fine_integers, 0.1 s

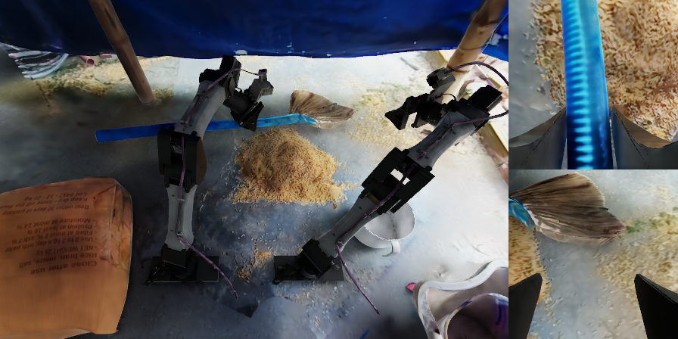R 413 -475 278, 86 42 -28, 43 -90 -1, 87. L 446 -18 176, 18 -63 -76, -91 -40 11, 39. Camera -174 -16 867, 53 -1 -85, -1 -100 1
41274,-47488,27838,-22615,-5068,-16849,8700,44603,-1779,17640,21838,-13674,7172,3864

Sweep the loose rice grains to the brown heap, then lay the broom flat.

41280,-47474,27866,-22584,-5085,-16871,8700,44172,-2017,17202,21653,-13545,6855,0
